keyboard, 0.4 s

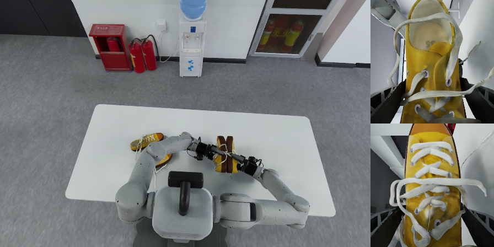R 286 1187 480, -86 1 51, 0 100 -2, 78. L 245 1182 480, 91 -2 -42, 1 100 -3, 76. Camera 1321, 1 86 52, 100 -2 0

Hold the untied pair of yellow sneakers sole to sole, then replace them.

R> d15 f5 w15 i6 q6 l10 x41 L> a10 f6 s3 k6 q6 j10 x40
